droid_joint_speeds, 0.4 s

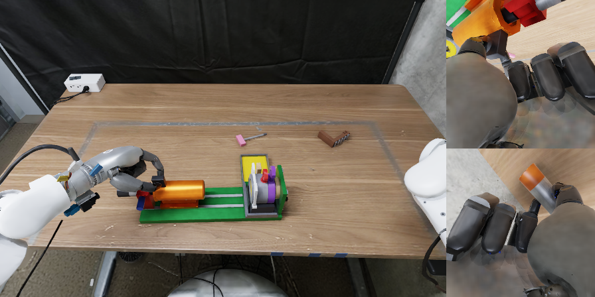R joints -54 -33 -3 -93 -95 -55 65, 437 -604 50, -23 -21 -95, -17 97 -17, 24, tips -55 -148 227, -54 -182 226, -27 -140 130, -8 -146 121, 9 -152 116. L joints 82 31 -11 -123 30 -14 -29, 419 177 126, 1 -50 -87, 100 3 0, 13, tips -56 159 215, -56 181 215, -28 152 127, -8 158 118, 9 162 111. Camera 64 4 642, 67 3 -74, 2 -100 -2

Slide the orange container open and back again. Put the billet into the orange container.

[0.00, 0.01, 0.01, 0.00, -0.01, 0.01, 0.00, 0.83, 0.000, 0.000, 0.000, 0.000, 0.000, 0.000, 0.000, 0.000, 0.000, 0.000, 0.000, 0.000, 0.000, 0.000, 0.000, 0.01, 0.02, -0.06, 0.05, -0.05, -0.06, 0.00, 0.97, 0.000, 0.000, 0.000, 0.000, 0.000, 0.000, 0.000, 0.000, 0.000, 0.000, 0.000, 0.000, 0.000, 0.000, 0.000]
